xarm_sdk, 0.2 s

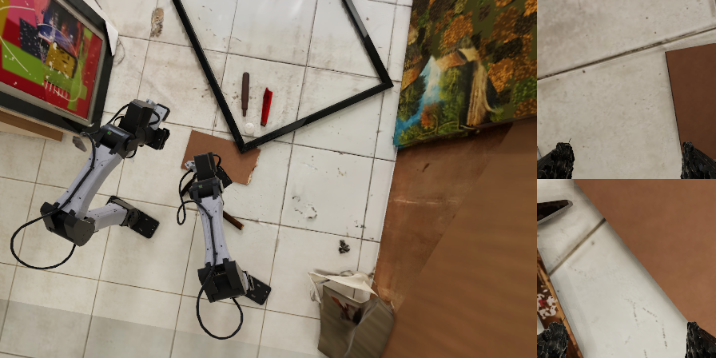R 252 22 94, 9 16 -98, 91 -40 2, 63. L 308 249 154, 33 2 -94, 6 -100 0, 58. Camera 259 -185 1302, 8 4 -100, 50 -87 0
right.set_servo_cartesian([252.5, 21.9, 93.5, 179.1, -10.6, 66.4])
right.set_gripper_position(566)
left.set_servo_cartesian([307.6, 248.6, 154.0, 179.8, -19.2, 3.5])
left.set_gripper_position(527)

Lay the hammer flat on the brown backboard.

right.set_servo_cartesian([192.5, 34.2, 102.5, 180.3, -12.8, 83.0])
right.set_gripper_position(569)
left.set_servo_cartesian([307.8, 248.6, 154.3, 179.8, -19.3, 3.4])
left.set_gripper_position(530)
